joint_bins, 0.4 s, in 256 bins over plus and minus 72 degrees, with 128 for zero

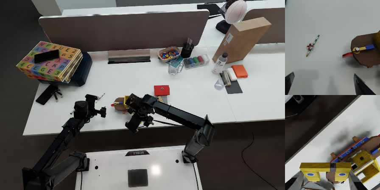R joints 56 92 83 -66 3 -85, 206 -29 164, 16 19 -97, 62 74 24, 65. L joints -16 59 36 -16 1 3, 306 214 140, 72 -23 -66, -30 -95 -1, 87. Camera -124 -36 981, 50 -3 -87, -7 -100 -1

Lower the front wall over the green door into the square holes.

98 119 110 153 88 147 158 128 128 128 128 128 128 254
